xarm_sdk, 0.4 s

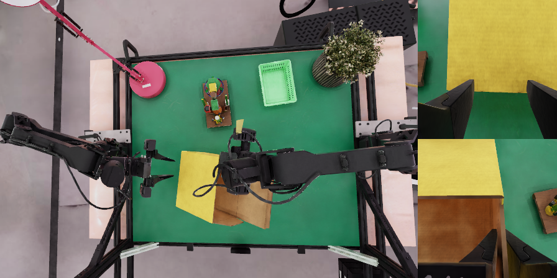R -30 22 189, 8 52 -85, 99 -14 1, 2. L -61 217 148, -9 -85 -51, -99 11 -1, 44. Camera 0 1 854, 4 12 -99, -2 -99 -12
right.set_servo_cartesian([-30.2, 21.8, 189.4, 179.2, -31.7, 82.5])
right.set_gripper_position(27)
left.set_servo_cartesian([-61.0, 216.7, 148.0, -178.9, -59.3, -97.5])
left.set_gripper_position(480)

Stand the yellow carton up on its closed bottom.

right.set_servo_cartesian([-19.9, 39.5, 197.9, 179.4, -25.3, 81.6])
right.set_gripper_position(0)
left.set_servo_cartesian([-31.0, 210.6, 162.8, -179.2, -58.5, -97.7])
left.set_gripper_position(430)
